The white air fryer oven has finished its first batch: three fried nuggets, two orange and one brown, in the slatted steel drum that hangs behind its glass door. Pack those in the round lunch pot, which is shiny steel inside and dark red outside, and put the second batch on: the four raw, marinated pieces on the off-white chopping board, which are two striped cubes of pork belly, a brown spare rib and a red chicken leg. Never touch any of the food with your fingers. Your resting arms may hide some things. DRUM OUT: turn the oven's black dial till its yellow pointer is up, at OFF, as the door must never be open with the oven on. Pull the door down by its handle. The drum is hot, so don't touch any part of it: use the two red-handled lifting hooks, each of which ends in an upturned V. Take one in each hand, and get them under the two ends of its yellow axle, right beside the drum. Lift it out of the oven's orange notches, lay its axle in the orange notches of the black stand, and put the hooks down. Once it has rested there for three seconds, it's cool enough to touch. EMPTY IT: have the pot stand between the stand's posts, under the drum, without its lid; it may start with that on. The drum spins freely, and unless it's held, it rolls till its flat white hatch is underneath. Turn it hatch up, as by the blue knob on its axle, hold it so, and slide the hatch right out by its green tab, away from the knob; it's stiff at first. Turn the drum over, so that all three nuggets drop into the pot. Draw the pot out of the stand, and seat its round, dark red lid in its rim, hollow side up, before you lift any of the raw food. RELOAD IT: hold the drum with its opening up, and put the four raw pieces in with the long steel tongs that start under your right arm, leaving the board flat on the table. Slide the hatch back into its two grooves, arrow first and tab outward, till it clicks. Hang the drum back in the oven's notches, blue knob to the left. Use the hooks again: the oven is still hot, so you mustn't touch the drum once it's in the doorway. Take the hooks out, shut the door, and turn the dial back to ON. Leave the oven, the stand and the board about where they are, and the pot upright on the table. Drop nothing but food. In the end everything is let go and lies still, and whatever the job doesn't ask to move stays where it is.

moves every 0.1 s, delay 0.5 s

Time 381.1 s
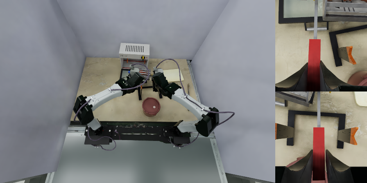C562 R538696370489568573599498516018 L496695373505565576599507488018

R482500531506507502490 L493507529506507492490
R486496528507507502490 L497505525506507492490
R488498531508505502490 L496506528507507492490
R494498531509504502490 L499507529509508492490
R498494528509504502490 L503506525508508492490
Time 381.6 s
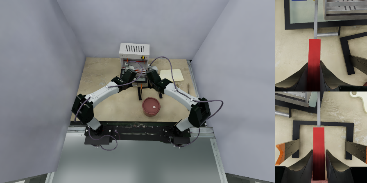C562 R531701379491569572599498515018 L487701381506567574599507486018

R497494529509502502490 L503507526509508492490
R501492528509502502490 L505505526510508492490
R501492528510501502490 L505505526511508492490
R501492522508500502490 L506503522510507493490
R501492519508500502490 L506501520510507493490
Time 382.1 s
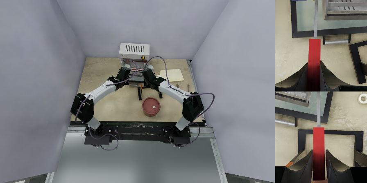C562 R524707386490568573599499514018 L480705388509566575599505484018

R502494517507500501490 L507499519510506493490
R502496516506500501490 L506499518510506493490
R502499515506499501490 L506500518509506493490
R502500514505499501490 L506501517509506493490
R502499514506499501490 L506501517509506493490
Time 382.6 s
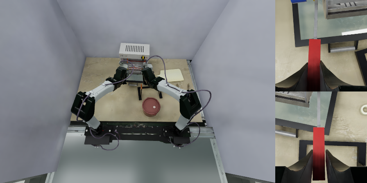C562 R523708392489564576599500515018 L477709393513563577598504480018

R502500512505499501490 L507500516509506493490
R503500509504500501490 L508498513508506493490
R503499507503500501490 L509496511507506494490
R503498506503501501490 L510495509507505494490
R503499505503501501490 L510495509507505494490
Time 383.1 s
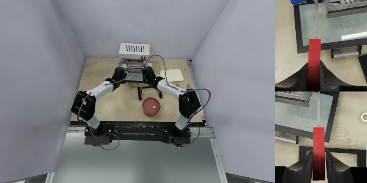C562 R522708396486561578599501517018 L476711397515559579598504479018

R503499505503501501490 L510495509507505494490
R503498505503501501490 L510495509507505494490
R503499504503501500490 L510496508506505494490
R503499504503501500490 L510496508506505494490
R503499504503501500490 L510496508506505494490
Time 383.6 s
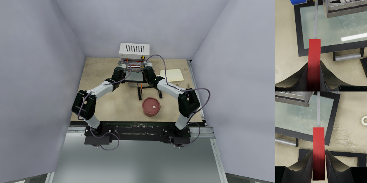C562 R522708398485560579598501518018 L475712398516558580597504478018

R503499504503501500490 L510496508506505494490
R503499504503501500490 L510496508506505494490
R503499504503501501490 L510496508506505494490
R503498504 L510495508506505494490
R503497504 L510492508506504494490
R502495504 L510489508506503495490
R501495503 L509487508507502496490
R501496502 L509488508506502496490
R500496502 L508488508506502496490
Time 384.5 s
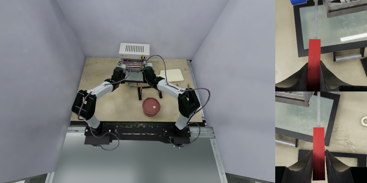C562 R523709398485559579598501518018 L475713398517558580597503477018

R500496502 L508488508506502496490
R500496501 L508488507506502496490
R500496501 L508488507506502496490
R500496501 L509488507506502496490
R500496501 L509488507506502496490
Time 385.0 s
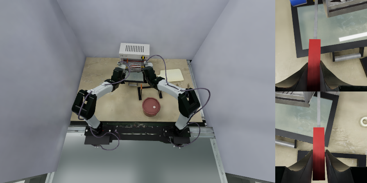C562 R523709399485559580598501517018 L475714399519558580597502476018

R500496501 L508488507506502496490
R501497501 L509488507506502496490
R501497501 L508488507506502496490
R501497501 L508488507506502496490
R501497501 L508488507506502496490
R501497501 L509488507506502496490
R501497500 L509488507506502496490
R501497500 L508488507506502496490
R500497500 L508489506505502497490
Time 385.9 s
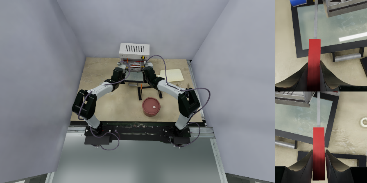C562 R523709399485558580598501517018 L475714399519557580597502476018

R500497500 L507490506505501497490
R500497500 L507490505505501497490
R500497500 L507490505505502497490
R500497500 L507490505504502497490
R500497500 L507490505504502497490
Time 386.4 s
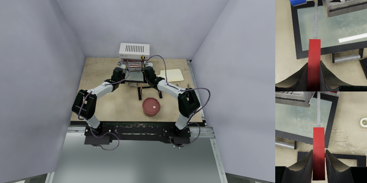C562 R523709399486558580599501517018 L475713399519556580597501476018

R500497500 L507490505504502497490
R500497500 L507489505504501497490
R500498500 L507489505504501497490
R500498500 L507489506504501497490
R500498500 L507490505504502497490
R500497500 L507490505504502497490
R500498500 L507489505504502497490
R500498500 L507489505504501497490
R500498500 L507490505504501497490
R500498500 L507489505504501497490
R500498500 L507490505504502497490
R500498500 L507489505504502497490
R500498500 L507489505504502497490
R500498500 L507490505504501497490
R500498500 L507489505504501497490
R500498500 L507489505504501497490
R500498500 L507489505504502497490
R500498500 L507490505504502497490
R500498500 L507489505504502497490
R500498500 L507489505504501497490
R500498500 L507489506504501497490
L507490505504501497490
L507489505504502497490
L507489505504502497490
L507489505504502497490
L507490505504501497490
R499500507500501500490 L508489513505501497490
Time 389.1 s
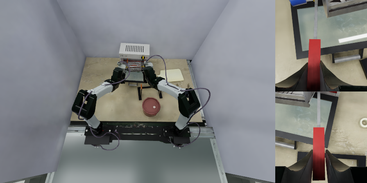C562 R523708399486558580599501517018 L475713399519556580597501476018

R499500515501502500490 L508490521505500497490
R498500515 L508489521505500497490
R496500520 L508486524505499497490
R495503522501502500490 L505480526506498497490
R495505523 L504479527507498497490
R496506518 L504480523506498497490
R496506516500502500490 L504482519506499497490
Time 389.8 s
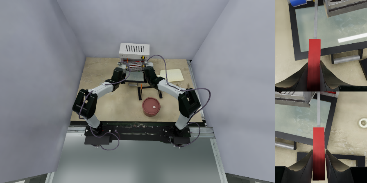C562 R524708400486557581599501516018 L477715400521557580597501475018

R496506516 L504481519506499498490
R495505518 L504481520506499497490
R495505518 L505480522506498497490
R496505517500502500490 L505480522506498497490
R496506514 L505480519506499497490
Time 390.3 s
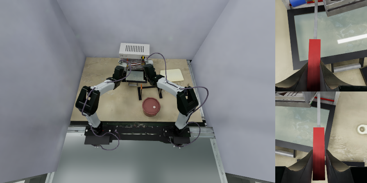C562 R524707405487556582599501515018 L478716405521556580597500475018

R496507511 L504481516506499498490
R496507508 L503481513505499498490
R496507508 L503481512505499498490
R496507508 L503481512505499498490
R496507508 L503481511505499498490
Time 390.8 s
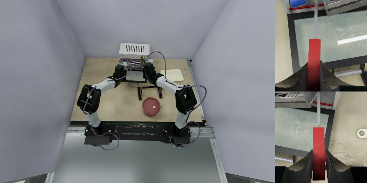C562 R523707408488555582599502513018 L478716408520556581597500476018

R496507507 L504481511505499498490
R496507507 L503481511505499498490
R497507506 L504481511505499498490
R498506504 L504481511505499498490
R498505504 L504481511505499498490
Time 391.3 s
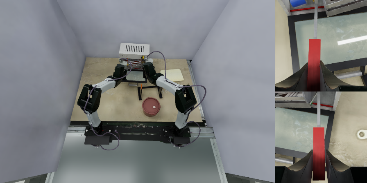C562 R523707409488555583599502513018 L478716409520555581597500476018

R498505504 L504481511505499498490
R498505504 L504481511505499498490
R498505504 L503483510505499498490
R498505503 L502488506503499498490
R498503501 L502495502
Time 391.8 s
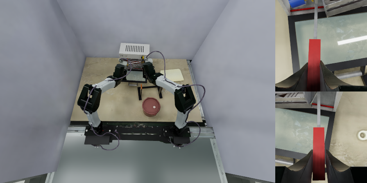C562 R523707410488555582599502513018 L478716409520555581597500476018

L502497501
L502497501
L501497501
L502497501
L502497501
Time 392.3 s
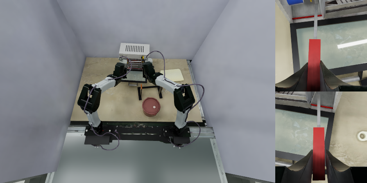C562 R523708411489556582599501512018 L479712412520553583597500477018

L502497501
L502497501
L502497501
L502497501
L502497501
L502497501
L501498500
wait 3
R500501506500501501490 L502499507
R500502513 L503500514502500499490
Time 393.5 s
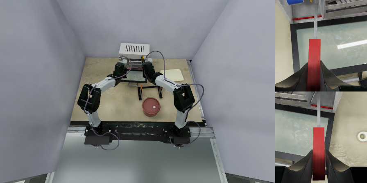C562 R523708411489556582599501512018 L479711412520552583597499477018

R499502518501502501490 L504500520
R497503518 L503502519
R497504514 L503501516501500500490
R498503509501500501490 L502500510
R498502507 L501499509
R497501507 L501500508501500500490
R497501510501500501490 L501501510
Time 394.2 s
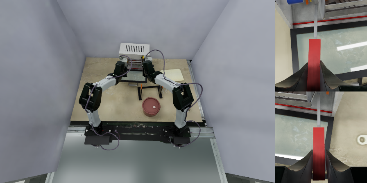C562 R523708415490555583599501511018 L480711416520551584598499478018

R496501511 L501502510
R497501510501500501490 L501502509501500500490
R497501506 L501502506
R497501503 L500502503
R498501501 L500501502
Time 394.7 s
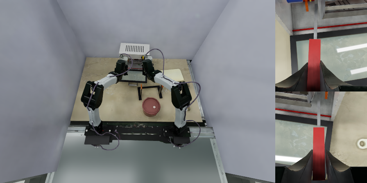C562 R523709418492555583600502509018 L481711420519550584598499479018

R498500501 L500499502
R498500501 L500499502
R498500501 L500499502
R498500501 L500499502
R498500501 L500499502
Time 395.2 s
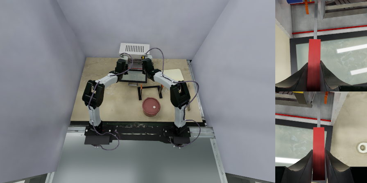C562 R523709421492554584600502508018 L481712422519550585598499479018

R498500501 L500499502
hold
hold
hold
hold
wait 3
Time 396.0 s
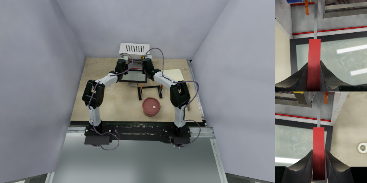C562 R523709421492554584600502508018 L481712423519549585598499479018

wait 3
R498505501499500500490 L500507499498500501490
R497511500498500499490 L501513499497500501490
R498515501 L500517499496500502490
R499516499497500499490 L500519498496500502490
R499515499 L501517498496501502490
R500513499498500499490 L501515498497501501490
R500515500498500499490 L500515498497501501490
R501516499497500499490 L500514499497500501490
R501515499497500498490 L499516498496500502490
R502516498497500498490 L498518498496500502490
R502518498496501498490 L498519497495500502490
